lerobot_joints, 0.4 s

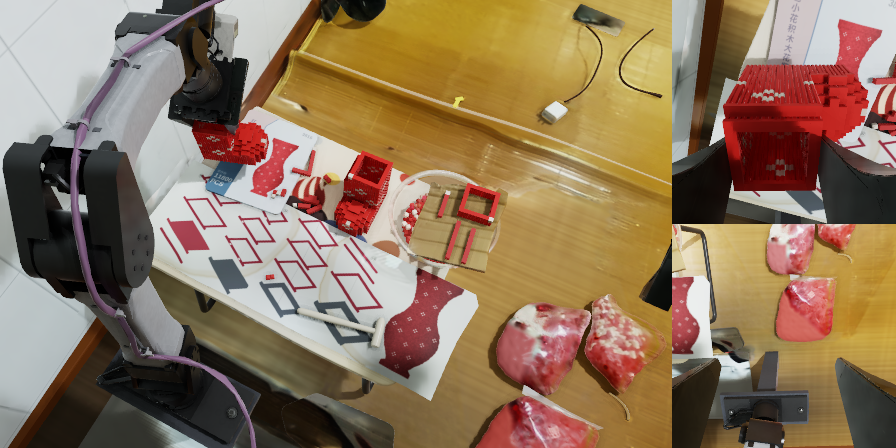R joints -12 85 111 -86 -5 -9, 277 -279 312, 50 -2 -86, -3 -100 0, 87. L joints 20 99 84 -51 0 2, 358 364 138, 39 15 -91, 31 -95 -2, 55. Camera -20 -21 800, 41 18 -89, 44 -90 1
{"right_j1.pos": -12.2, "right_j2.pos": 84.9, "right_j3.pos": 111.1, "right_j4.pos": -86.3, "right_j5.pos": -5.1, "right_j6.pos": -9.2, "right_grip.pos": 100, "left_j1.pos": 20.4, "left_j2.pos": 98.6, "left_j3.pos": 84.1, "left_j4.pos": -50.7, "left_j5.pos": -0.2, "left_j6.pos": 2.5, "left_grip.pos": 63}

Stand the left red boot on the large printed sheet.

{"right_j1.pos": -12.2, "right_j2.pos": 84.9, "right_j3.pos": 111.1, "right_j4.pos": -86.3, "right_j5.pos": -5.1, "right_j6.pos": -9.2, "right_grip.pos": 100, "left_j1.pos": 23.3, "left_j2.pos": 84.7, "left_j3.pos": 68.8, "left_j4.pos": -47.9, "left_j5.pos": 1.8, "left_j6.pos": 5.4, "left_grip.pos": 48}
